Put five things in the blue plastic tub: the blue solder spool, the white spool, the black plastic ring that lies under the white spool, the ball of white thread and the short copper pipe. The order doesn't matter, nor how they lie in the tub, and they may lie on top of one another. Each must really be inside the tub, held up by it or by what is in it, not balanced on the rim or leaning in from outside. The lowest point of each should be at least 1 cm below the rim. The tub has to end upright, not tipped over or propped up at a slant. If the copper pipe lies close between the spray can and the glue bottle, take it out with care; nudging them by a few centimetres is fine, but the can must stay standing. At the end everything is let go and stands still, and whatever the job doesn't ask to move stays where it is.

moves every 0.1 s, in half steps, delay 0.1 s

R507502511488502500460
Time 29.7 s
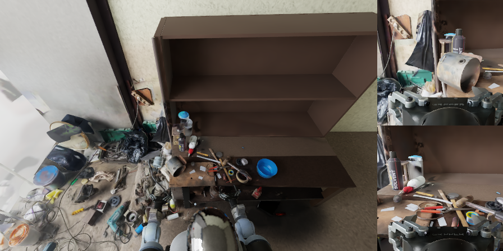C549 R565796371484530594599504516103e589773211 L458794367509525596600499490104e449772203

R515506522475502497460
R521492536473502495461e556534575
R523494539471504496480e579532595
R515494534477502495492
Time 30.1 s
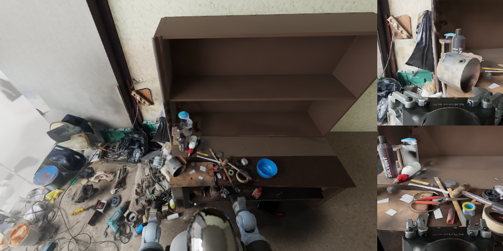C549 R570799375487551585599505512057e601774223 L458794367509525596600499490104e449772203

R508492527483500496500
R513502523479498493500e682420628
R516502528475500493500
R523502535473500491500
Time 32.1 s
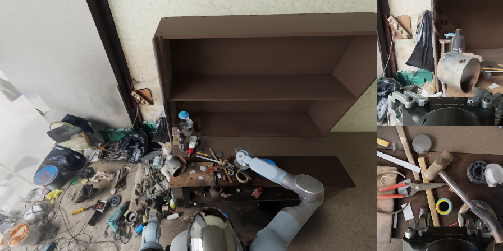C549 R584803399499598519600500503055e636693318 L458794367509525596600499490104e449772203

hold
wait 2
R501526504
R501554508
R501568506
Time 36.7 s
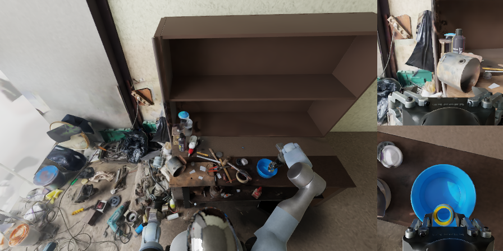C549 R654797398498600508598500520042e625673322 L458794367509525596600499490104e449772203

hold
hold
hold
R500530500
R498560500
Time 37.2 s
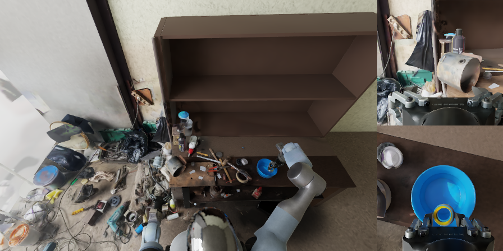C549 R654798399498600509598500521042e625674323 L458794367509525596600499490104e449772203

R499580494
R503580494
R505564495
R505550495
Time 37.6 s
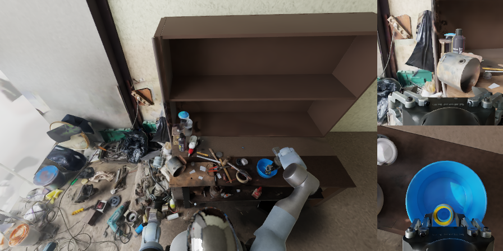C549 R653813398498600508598500521042e625682326 L458794367509525596600499490104e449772203

R504524499500502500514
R504508499500502500509
R504500499500502500508
hold
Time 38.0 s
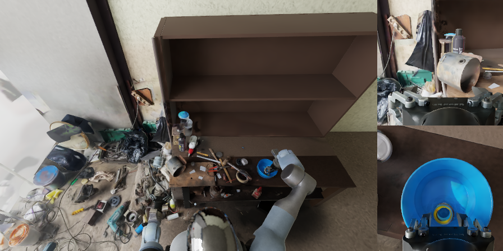C549 R653816399498600508598500521050e625685327 L458794367509525596600499490104e449772203

R502502498
R502502498
R502502498
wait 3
R502464500
R502428500
R491402509
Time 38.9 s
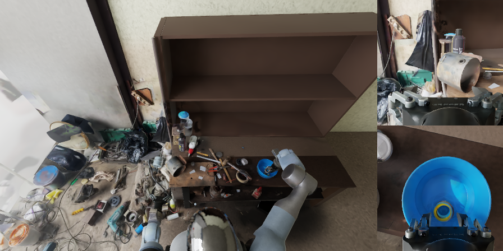C549 R654809398498600508598500520050e625681325 L458794367509525596600499490104e449772203

R479400511
R445436525510506501525
R417472541520516501525
R380508542521518505517
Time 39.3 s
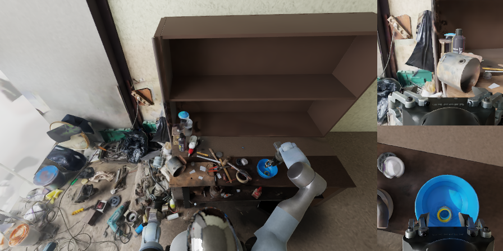C549 R646796405500599516599498513070e624671321 L458794367509525596600499490104e449772203

R371520547523518505505
R367524547521516505500
R377520546519516504500e467496526
R409518532514512502500e469498526
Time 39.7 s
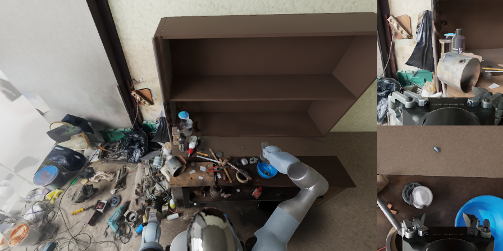C549 R622799416501595532600500497075e623668321 L458794367509525596600499490104e449772203

R438516516508506501500
R472510506
R486502502
hold
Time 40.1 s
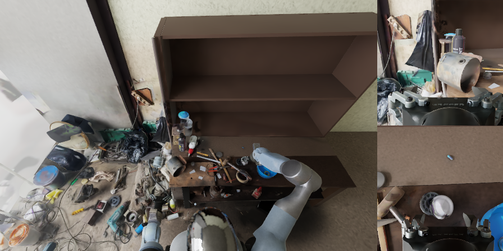C549 R614802418501593536600501494075e619670325 L458794367509525596600499490104e449772203

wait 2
R495526511
R492552519
R494562519
R499558522
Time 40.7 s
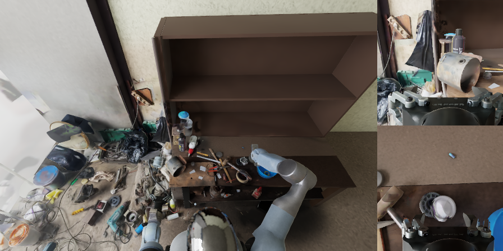C549 R613810420501594535600501494075e618674328 L458794367509525596600499490104e449772203

R501546522e501548520
R500538518e504542514
R501518510500500500460
R502506504500500500460
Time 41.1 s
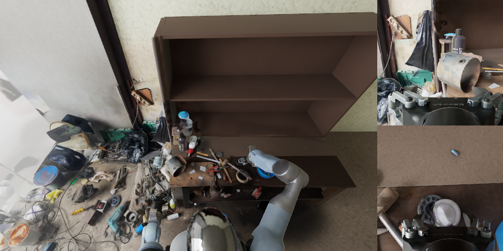C549 R613817423502594535600501494065e617681332 L458794367509525596600499490104e449772203

R498498502500500500460
R498498502500500500460
R498500500500500500460
R498500500500500500460
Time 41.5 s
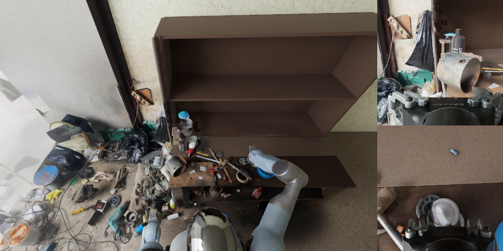C549 R613817424502593536600501494057e617681332 L458794367509525596600499490104e449772203

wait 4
R500470500
R500440500
R516412502
R535408493502504500490
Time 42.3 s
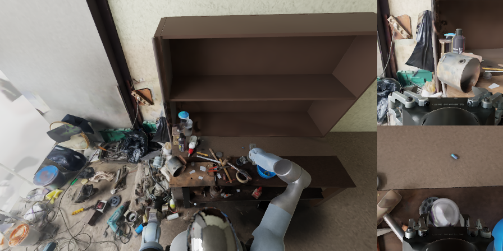C549 R613807424501594535600501494057e619676328 L458794367509525596600499490104e449772203

R570432483502508500490e544468448
R592458476500508500490e548486451
R615486467498512500490
R621494470500512500490
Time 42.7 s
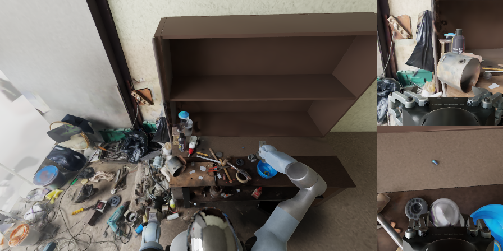C549 R630798419503594535599501489057e626672320 L458794367509525596600499490104e449772203

R615500471502512500490
R608502474502512500490
R575500484500508500490
R555498489
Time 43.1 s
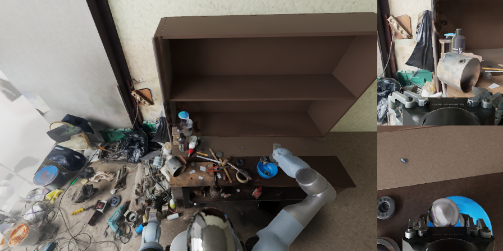C549 R651798414506594535598501481057e632674315 L458794367509525596600499490104e449772203

R526500495
R513502494e495494505
R503502496e493494505
R504500499
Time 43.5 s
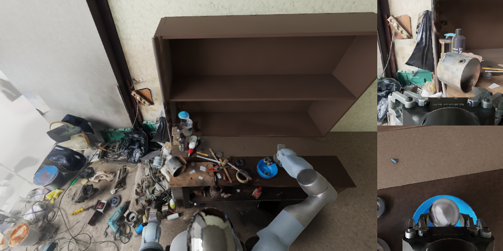C549 R653799413506594534598501481057e632674315 L458794367509525596600499490104e449772203

hold
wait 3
R504530499
R508562497
R505586491
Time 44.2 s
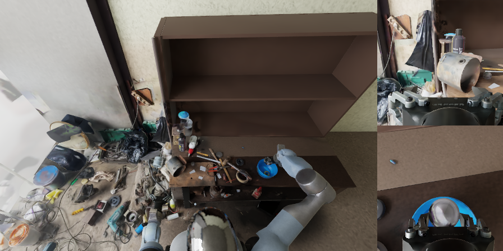C549 R654804413506593535598501481057e632677317 L458794367509525596600499490104e449772203

R501588494
R498568498
R500552498
R500526500500502500514
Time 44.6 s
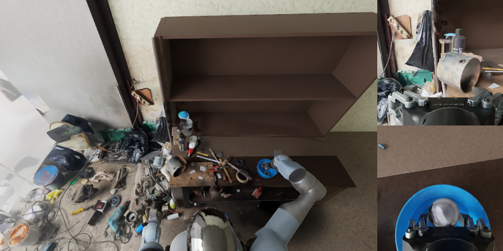C549 R655818413506594535598501481057e631685321 L458794367509525596600499490104e449772203

R498508500500500500509
R498500502500500500507
hold
hold
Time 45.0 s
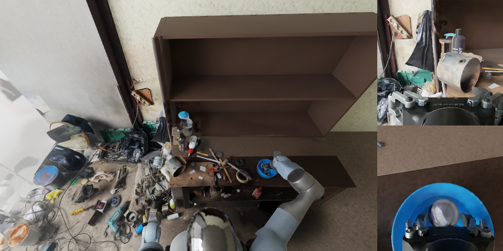C549 R655818413506593535598501480065e631686322 L458794367509525596600499490104e449772203

hold
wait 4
R500470498
R500438498
R496402502
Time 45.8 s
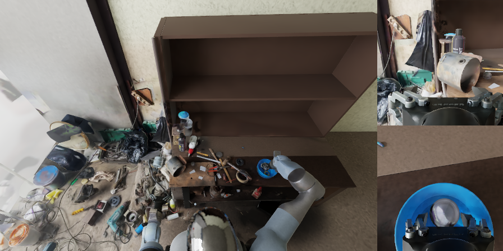C549 R654813413506594535598501480065e631682319 L458794367509525596600499490104e449772203

R496390499
R467410492502498500468
R444440485502496500468
R403482468498494502478
